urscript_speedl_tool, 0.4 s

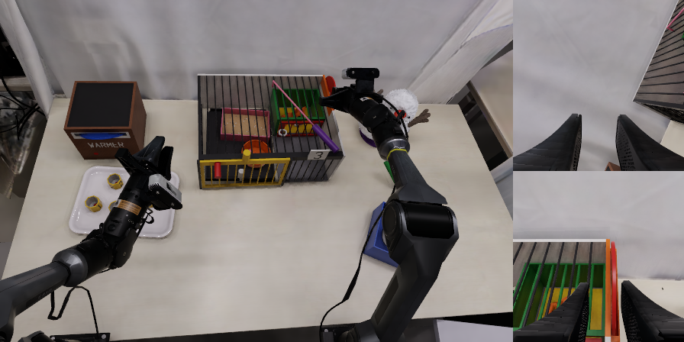R 296 642 617, -13 52 85, 99 1 14, 24. L -133 586 371, 29 -5 95, 42 90 -8, 25. Camera 867, 9 87 48, 99 -10 0

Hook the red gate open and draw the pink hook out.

speedl(in_tool([-0.072, -0.054, -0.063, 0.31, -0.43, -0.32]), a=5) # right
rq_move(192) # right
speedl(in_tool([0.000, 0.000, 0.000, 0.00, 0.00, 0.00]), a=5) # left
rq_move(188) # left
